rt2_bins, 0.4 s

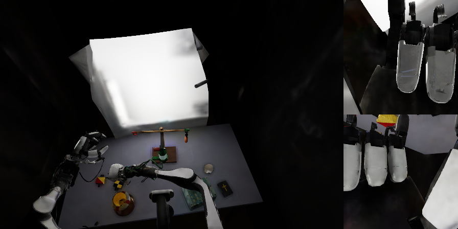R 388 274 47, -46 18 -87, -35 -94 0, 66, tips 41 113 69, 43 21 77, 27 72 3, 40 72 -13, 54 69 -27. L 469 291 374, 20 -98 4, 95 21 23, 39, tips 29 -96 68, 27 -31 71, 28 -67 7, 43 -64 -4, 59 -60 -15. Camera -71 -33 1175, 65 -4 -76, -9 -100 -3

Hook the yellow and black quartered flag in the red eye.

0 128 134 127 128 128 128 58 128 128 128 128 128 128 128 128 128 128 128 128 128 128 128 128 128 128 128 128 128 132 128 128 128 128 128 128 128 128 128 128 128 128 128 128 128
